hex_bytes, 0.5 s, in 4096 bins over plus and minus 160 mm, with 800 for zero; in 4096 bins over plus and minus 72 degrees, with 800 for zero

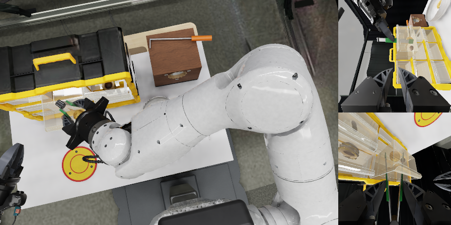R -261 703 148, -68 57 46, -56 1 -83, 37. L -402 724 49, 36 0 93, 0 100 0, 21. Camera 1025, 0 98 20, 100 0 0

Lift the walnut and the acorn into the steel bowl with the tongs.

7FF8017FE8027FF801FFF800800800800800800BE4
